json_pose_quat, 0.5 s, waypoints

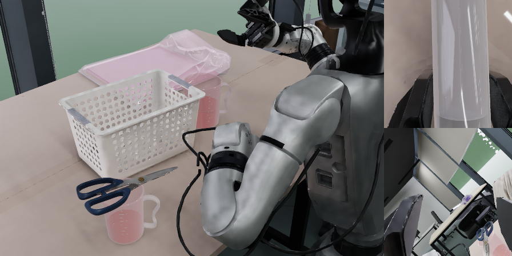R 309 -47 290, 25 89 37, 64 13 -76, 65. L 165 75 33, 39 -44 -81, -69 -72 5, 37. Camera -294 655 602, 61 -60 -52, -70 -72 0
{"right": {"position": [0.309, -0.047, 0.290], "rotation": [0.747, -0.554, -0.094, -0.355], "gripper": 0.065}, "left": {"position": [0.165, 0.075, 0.033], "rotation": [0.138, 0.886, -0.350, 0.273], "gripper": 0.037}}

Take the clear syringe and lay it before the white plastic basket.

{"right": {"rotation": [0.747, -0.553, -0.094, -0.356], "gripper": 0.066}, "left": {"position": [0.170, 0.080, 0.019], "rotation": [0.112, 0.890, -0.346, 0.274], "gripper": 0.000}}
